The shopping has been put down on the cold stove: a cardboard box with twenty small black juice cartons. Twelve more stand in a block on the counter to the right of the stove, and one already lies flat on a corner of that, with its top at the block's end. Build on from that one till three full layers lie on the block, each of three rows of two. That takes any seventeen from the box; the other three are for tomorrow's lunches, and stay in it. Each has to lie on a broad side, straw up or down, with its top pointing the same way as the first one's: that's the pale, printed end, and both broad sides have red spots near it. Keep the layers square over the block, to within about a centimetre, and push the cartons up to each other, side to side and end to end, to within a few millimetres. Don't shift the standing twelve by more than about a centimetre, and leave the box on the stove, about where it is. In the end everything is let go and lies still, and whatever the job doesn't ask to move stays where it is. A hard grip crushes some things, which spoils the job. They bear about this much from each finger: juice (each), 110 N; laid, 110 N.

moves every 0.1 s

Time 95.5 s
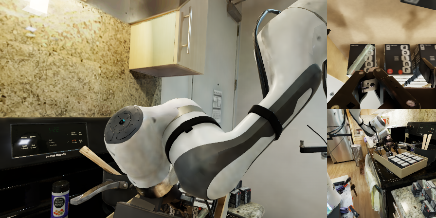C501 R511567383528569566408501538057e596460333

R504514509
R504511508
R503508506
R503506503
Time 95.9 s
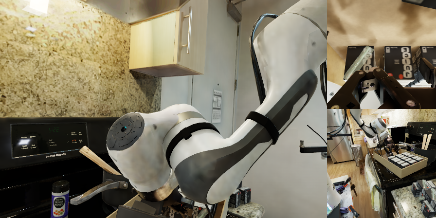C501 R512569385529569567408501539057e595461333

R502505501
R502505501
R502505501
R502505501
R502503500
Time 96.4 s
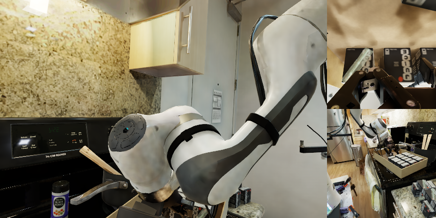C501 R511571386528570566407501538057e595461334

R503501500
R502498499
R502497498
R501496498
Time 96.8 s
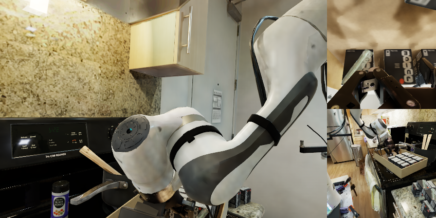C501 R512571386527570566407500537057e596460334

R501497498
hold
hold
hold
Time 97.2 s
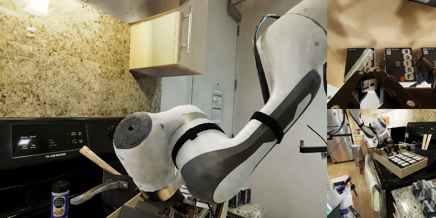C501 R512570386526570566407500537057e597460334

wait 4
R500501502
R500502505
R502503507
R503504509
R504505512
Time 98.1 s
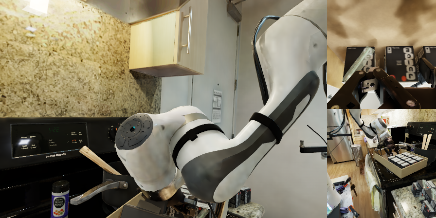C501 R513571387527570566407500538057e597460334

R504505513
R503504511
R502503507
R501502503
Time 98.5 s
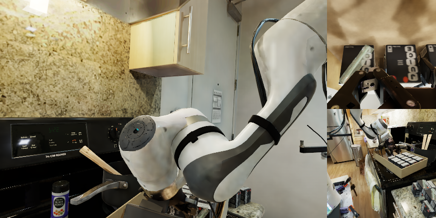C501 R514571390527570566407500538057e597460335

R500501501
R499500499
R498500498
R499500498500500500480
R499500498500500500480
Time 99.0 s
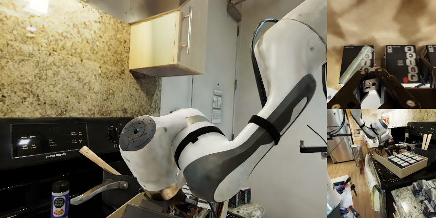C501 R514572390527570566407500538051e597460335

R499500498500500500484
R499500499500500499489
R499500499500500499489
R499500499500500499489
hold
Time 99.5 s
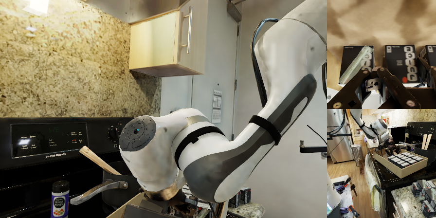C501 R514572390526570566407500537048e597460335

hold
hold
hold
R493490495500501501490
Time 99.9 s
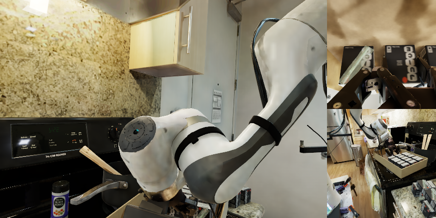C501 R514572390526570566407500537048e597460335

R486479489500501503490
R486468486499501503490
R489459485498501502490
R496445489496503501490
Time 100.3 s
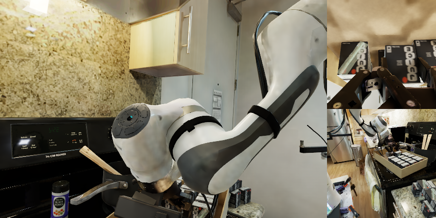C501 R510565387525571566407497538048e598459334

R501434493494504501490
R507423508489507502490
R512417521484509503490
R518426545479512506490
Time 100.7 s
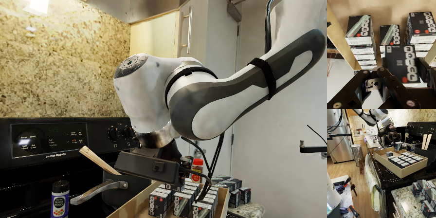C501 R510548387528576559410499543048e604456334

R522438562475513508490
R524462575471514511490
R524481579469515514490
R522498577467514517490
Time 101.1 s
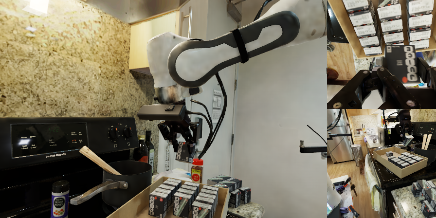C501 R520533410525593526418506557048e610455342

R517507576467513520490
R511515569469512522490
R508520564472511522490
R505523554475509521490
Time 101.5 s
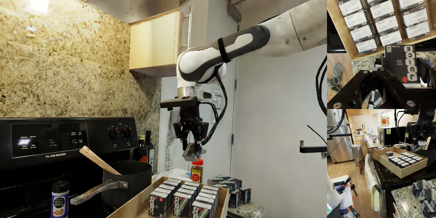C501 R527538430506599490425511565048e608458352

R505524547476508519490
R506524540477507518490
R507523537478506517490
R509523535479505517490
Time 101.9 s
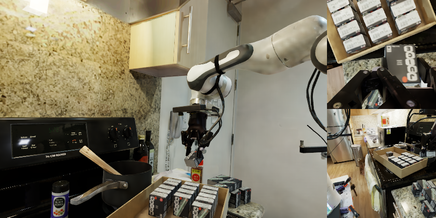C501 R531546442486594468428513569048e605464364

R511523533479505517490
R515527532479505517490
R517530532478505517490
R519532529481504516490
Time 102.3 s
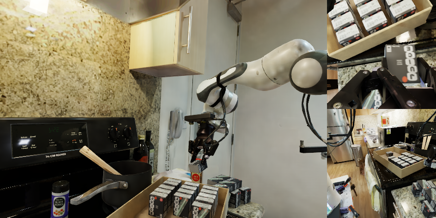C501 R536554449471583452430516570048e604471375

R520533527483503515490
R514525520488502511490
R508515514491501508490
R500503508495500505490
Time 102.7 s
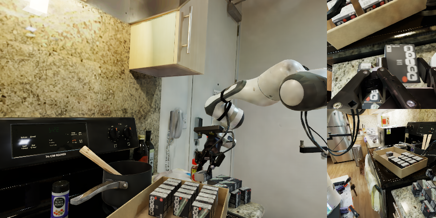C501 R543566456461572443430518569048e605480387

R496495504497500503490
R495491502498500502490
R496491501498501502490
R498492501497501502490
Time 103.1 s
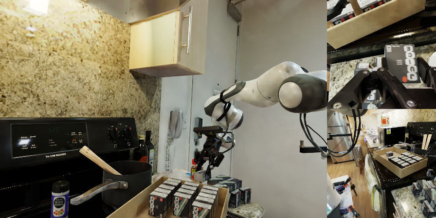C501 R542565457461572442429517569048e605482388

R499494501497501502490
R499495501497501501490
R499497502
R499499502
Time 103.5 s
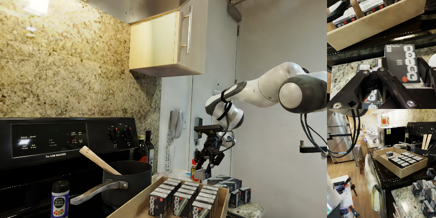C501 R542564457460570441429517568048e606482389

hold
hold
hold
hold
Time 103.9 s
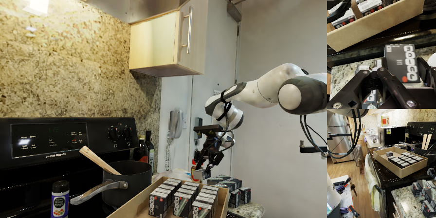C501 R542564457460569440430518569048e606483390

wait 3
R503507498
R505515497
R508522497
R511527497
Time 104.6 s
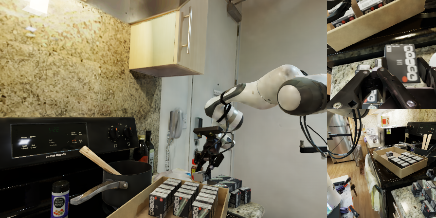C501 R542567457460569440430520569048e606484390

R513526499
R515523501
R515516503503500501490
R516511504503500501490
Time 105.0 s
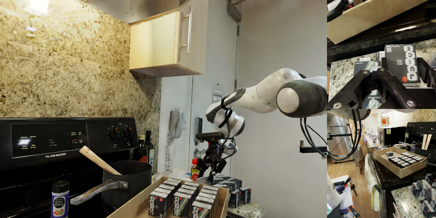C501 R545572457460568439430520569048e606485391

R513507504503500501490
R511506504503499501490
R508506502503499501490
R506506501503499500490
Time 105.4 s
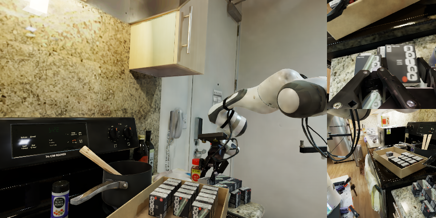C501 R547572458459568440431520569048e607485392

R505505500503499500490
R504505500503499500490
R504505500503499500490
R504505500503499500490
R504505499
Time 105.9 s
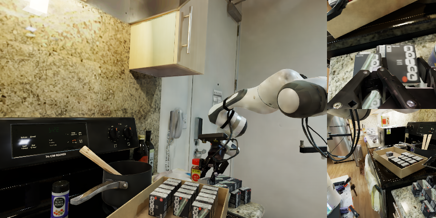C501 R548573459458569440430518569048e607485392

R504503498
R503501498
R502499498
R502498498
